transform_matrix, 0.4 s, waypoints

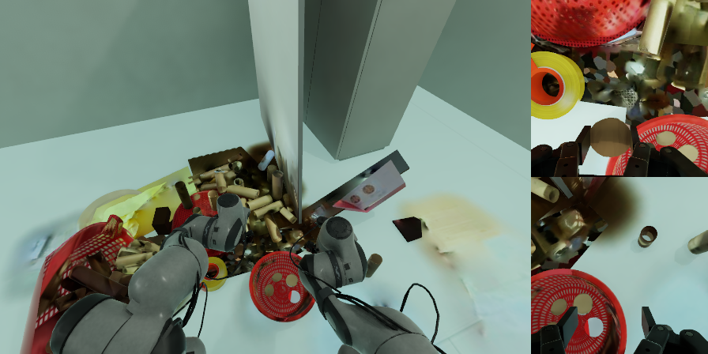R 354 -209 268, 23 -8 -97, -36 -93 -1, 70. L 414 129 213, 3 -2 -100, 41 -91 3, 45. Camera -78 8 1180, 69 1 -73, 0 -100 -1
right matrix: 0.906 -0.356 0.228 0.354 -0.348 -0.934 -0.075 -0.209 0.240 -0.011 -0.971 0.268; gripper: 0.070
left matrix: 0.912 0.410 0.028 0.414 0.411 -0.912 -0.016 0.129 0.019 0.026 -0.999 0.213; gripper: 0.045

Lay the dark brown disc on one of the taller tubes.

right matrix: 0.854 -0.500 0.140 0.354 -0.499 -0.865 -0.046 -0.158 0.144 -0.030 -0.989 0.185
left matrix: 0.920 0.392 0.005 0.519 0.392 -0.920 -0.001 0.248 0.004 0.003 -1.000 0.287; gripper: 0.005
